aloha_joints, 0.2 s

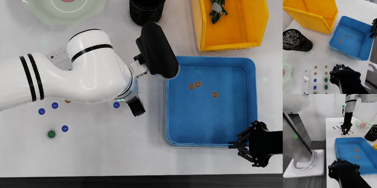R joints 5 109 -66 -68 -119 -102 67, 218 -216 51, 2 67 -74, 100 -3 1, 3. L joints -69 -107 143 67 113 65 -183, 319 -12 50, 6 -18 -98, -92 -39 1, 15. Camera 149 2 850, 22 -3 -98, -1 -100 3
[-1.210, -1.872, 2.488, 1.174, 1.976, 1.131, -3.197, 0.24, 0.095, 1.896, -1.144, -1.188, -2.072, -1.782, 1.166, 0.04]

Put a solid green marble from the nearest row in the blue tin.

[-1.252, -1.861, 2.440, 1.269, 1.991, 1.113, -3.249, 0.00, 0.095, 1.896, -1.144, -1.188, -2.072, -1.782, 1.166, 0.00]
